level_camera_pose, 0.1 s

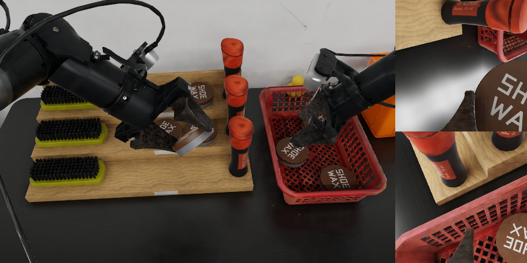R 170 460 407, -59 80 11, 38 16 91, 75. L -31 373 324, 70 72 3, 72 -69 -5, 65. Camera 569, -3 75 66, 100 4 0
R543615352441580511538516591075 L492593331570572503572431495065

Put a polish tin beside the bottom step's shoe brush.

R543624356451586512531504595074 L486596335561578510578442476055
